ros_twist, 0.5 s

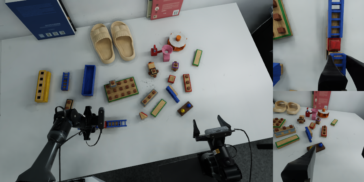R 172 -310 122, 92 -7 -38, -3 -99 11, 100. L 256 173 58, -5 -25 -97, -99 16 0, 31. Camera 118 13 930, 29 -6 -96, -19 -98 0

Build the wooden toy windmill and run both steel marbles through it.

right_twist: {linear: {x: 0.000, y: 0.000, z: 0.000}, angular: {x: 0.00, y: 0.00, z: 0.00}}
right_gripper: {position: 0.100}
left_twist: {linear: {x: 0.000, y: 0.000, z: -0.011}, angular: {x: 0.00, y: 0.00, z: 0.00}}
left_gripper: {position: 0.018}
